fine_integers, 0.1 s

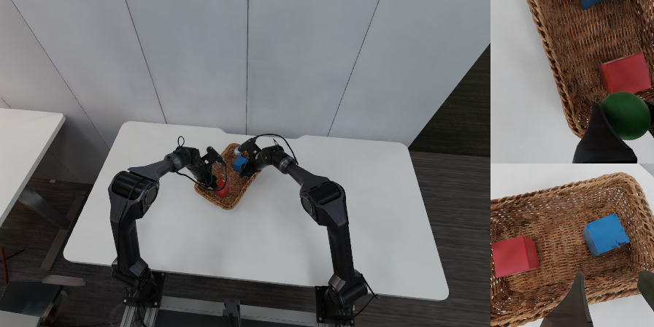R 461 -3 117, 33 36 -87, 74 -68 1, 60. L 383 149 114, 18 -19 -97, -70 -72 1, 44. Camera -174 -25 1059, 57 3 -82, 7 -100 1
46061,-335,11723,-26175,-11537,-6890,5996,38304,14924,11408,27917,-11336,3673,4375

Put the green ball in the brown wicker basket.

48059,-3893,10163,-27054,-10648,-6261,5952,40977,12002,10997,28675,-9782,3580,0
